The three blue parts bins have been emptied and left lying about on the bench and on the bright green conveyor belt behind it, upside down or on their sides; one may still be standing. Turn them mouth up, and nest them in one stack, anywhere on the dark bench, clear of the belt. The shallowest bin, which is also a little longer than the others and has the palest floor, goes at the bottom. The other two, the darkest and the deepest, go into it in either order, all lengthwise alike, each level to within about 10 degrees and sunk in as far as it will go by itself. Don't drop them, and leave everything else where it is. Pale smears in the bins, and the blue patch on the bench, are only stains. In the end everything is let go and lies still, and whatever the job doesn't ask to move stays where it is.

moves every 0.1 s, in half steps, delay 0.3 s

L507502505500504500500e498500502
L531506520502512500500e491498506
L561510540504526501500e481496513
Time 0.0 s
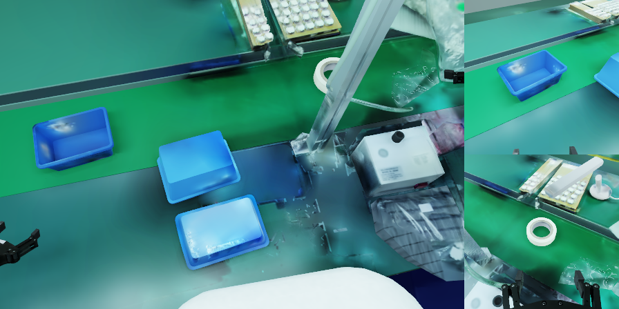C564 R618639369448558563576497565071e633620253 L389675291515560578598502479071e427656181

L592516552506538501500e472494519
L615522557506546499500e465492524
L635532551506552499500e462490527
L646538536506556499500e457486530
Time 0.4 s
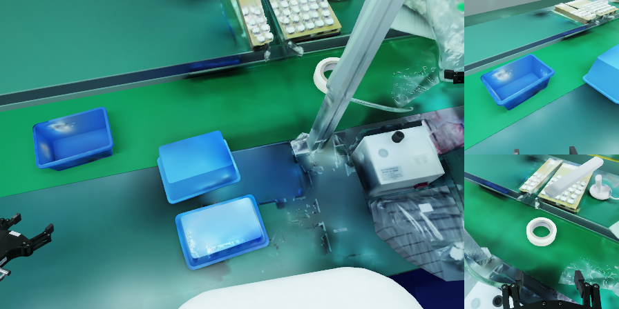C564 R618639369448558563576497565071e633620253 L400677298528558576593503463071e424656183

L650544517505556497500e457484530
L645548496503556496500e457480530
L637552478501554496500e457478530
L619554462499548496500e460476529
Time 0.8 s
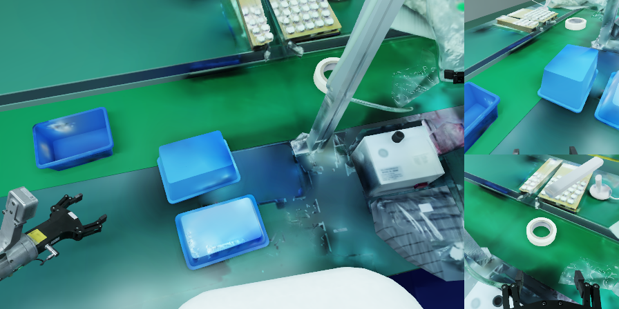C564 R618639369448558563576497565071e633620253 L425683305553554565576505435070e418654188

L599552450497542495500e465476524
L578548444495536495500e470478521
L557540448494530497500e474482517
L539530457496522497500e481486513
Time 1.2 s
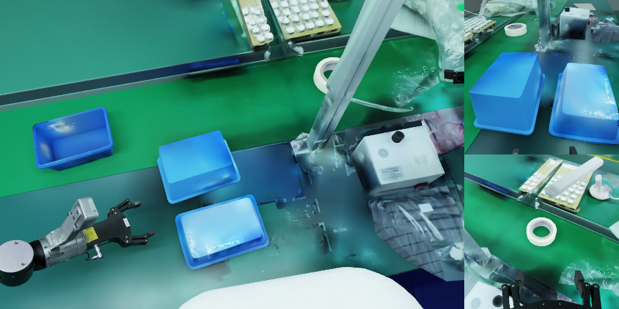C564 R618639369448558563576497565071e633620253 L455694299576551539544503410070e409649193

L521518474498512498500e489490506
L506508489e496496501
hold
hold
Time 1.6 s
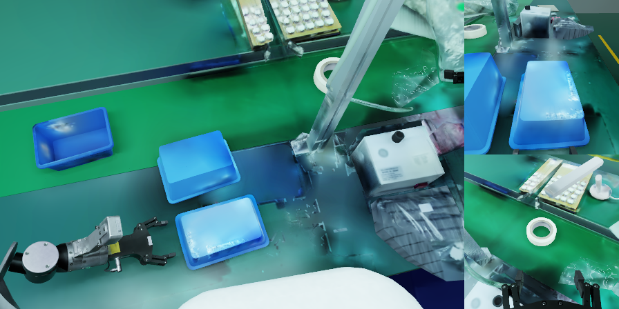C564 R618639369448558563576497565071e633620253 L464700290583550525529500404070e405646196

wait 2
R491508496498498498500e500502498
R462526487495490493500e497512495
R426552469492482488500e494524491
R393572451491474484500e491534482
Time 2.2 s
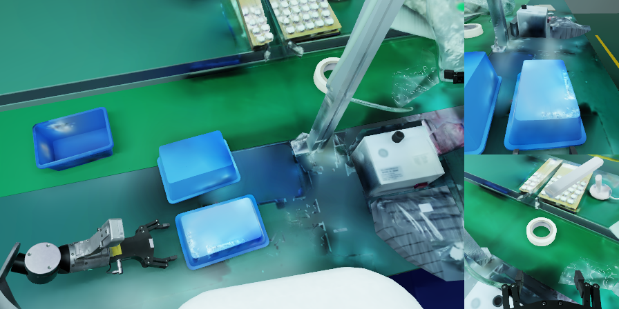C564 R618639369448558562576497565071e633621253 L464700290583550525529500404070e405646196

R371584430490466480500e488538475
R358584413490462480500e487542473
R354578400494462480500e484544466
R360566391497464483500e483542462
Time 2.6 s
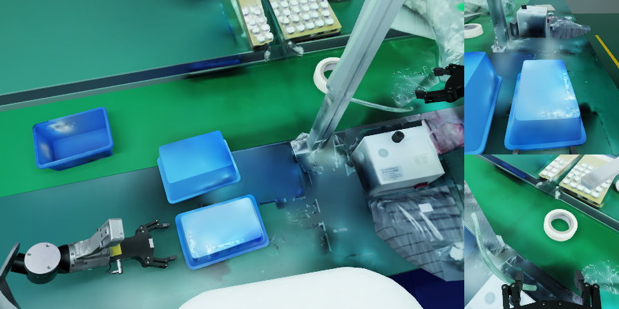C564 R599652360446568550563492578071e631627250 L463700290583550525529500404070e405646196

R369552389499466484500e483538462
R386536394500468488500e484532464
R406520408503474493500e486526469
R432510430503482494500e489520473
